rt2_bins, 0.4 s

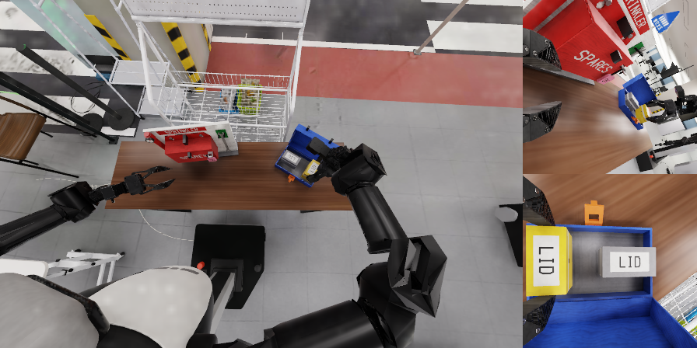R 464 -484 113, 14 22 -97, 85 -53 0, 83. L 416 149 149, 39 -88 -26, -87 -26 -41, 43. Camera 240 -253 854, 26 0 -97, 2 -100 0

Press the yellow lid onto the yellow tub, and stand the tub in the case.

0 128 128 114 126 129 129 147 128 128 128 128 128 128 143
